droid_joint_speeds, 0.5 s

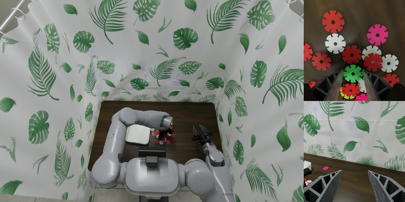R joints -143 -56 113 -125 36 1 13, 356 -285 213, 93 28 -24, 28 -96 1, 40. L joints 5 -94 41 -70 -49 37 -36, 368 -59 17, 1 0 -100, -94 35 -1, 31. Camera -122 -12 1320, 52 3 -85, 3 -100 -1

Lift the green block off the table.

[0.00, 0.00, 0.00, 0.00, 0.00, 0.00, 0.00, 0.49, -0.10, 0.25, -0.18, -0.18, -0.26, 0.18, -0.02, 0.69]
